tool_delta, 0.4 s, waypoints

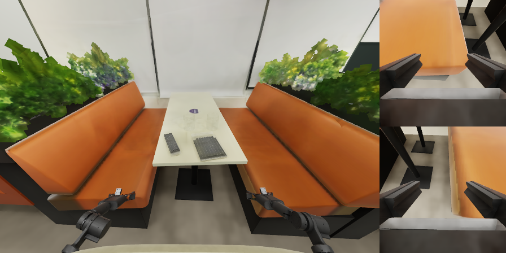R 420 796 480, 0 68 74, 100 -2 1, 78. L -399 805 477, 1 69 73, 100 -2 1, 78. Base. Camera 615, 0 53 85, 100 0 0

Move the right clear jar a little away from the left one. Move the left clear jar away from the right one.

R512500489 L513500488500500500500
